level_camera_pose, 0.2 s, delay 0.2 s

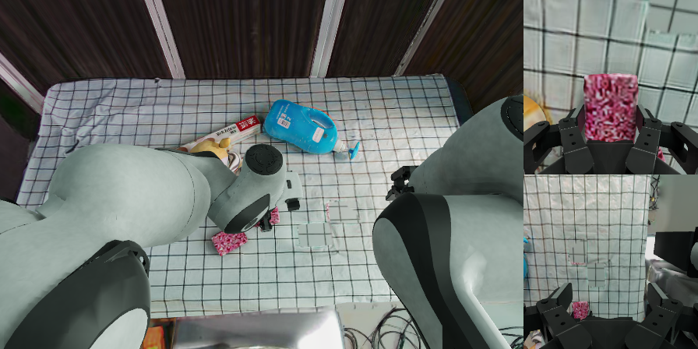R 242 549 158, 2 100 2, 3 2 -100, 85. L 5 839 268, -1 100 1, 16 1 -99, 56. Camera 872, 0 91 42, 100 0 0
R561637290502600502503502400085 L501710317499600501516501401056

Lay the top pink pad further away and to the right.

L502713318500600500516500401016
